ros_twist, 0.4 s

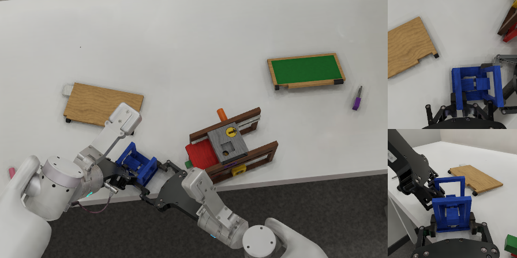R 532 134 25, 67 72 -17, 73 -68 -1, 51. L 553 194 42, 40 -31 -86, -66 -75 -4, 7. Camera 193 89 1060, 38 -5 -92, -12 -99 0

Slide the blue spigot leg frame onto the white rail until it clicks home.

right_twist: {linear: {x: -0.006, y: 0.000, z: 0.000}, angular: {x: 0.01, y: -0.02, z: 0.03}}
right_gripper: {position: 0.016}
left_twist: {linear: {x: 0.018, y: 0.030, z: 0.004}, angular: {x: 0.05, y: -0.04, z: 0.05}}
left_gripper: {position: 0.000}
